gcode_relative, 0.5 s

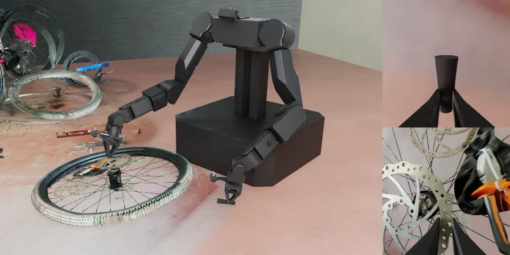R 667 -323 152, 43 16 -89, -22 -94 -27, 16. L 479 239 47, 11 -17 -98, -83 -56 1, 16. Base. Camera 1735 1148 938, -70 -63 -34, -67 74 0

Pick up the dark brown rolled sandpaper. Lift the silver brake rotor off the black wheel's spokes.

T1 G91 G1 X1.9 Y-3.3 Z0.4 A0.1 B0.1 C-0.3 S0.0
T2 G91 G1 X-0.3 Y0.7 Z-0.8 A0.3 B0.1 C-0.1 S0.0
